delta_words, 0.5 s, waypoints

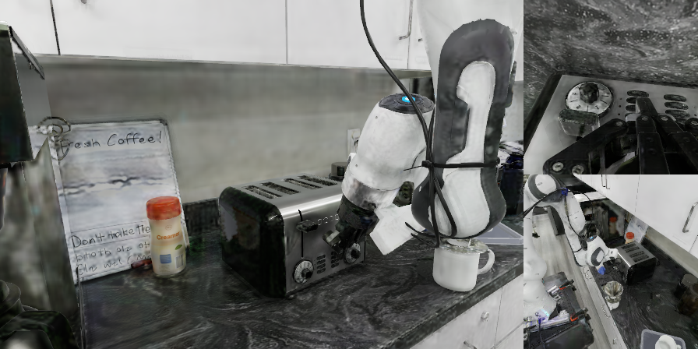R 152 305 610, -14 88 46, -83 15 -54, 1. Camera 375, -1 21 98, 100 3 0

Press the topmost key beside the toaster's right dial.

R right 6 down 6 near 5 tipaway 0 open 1
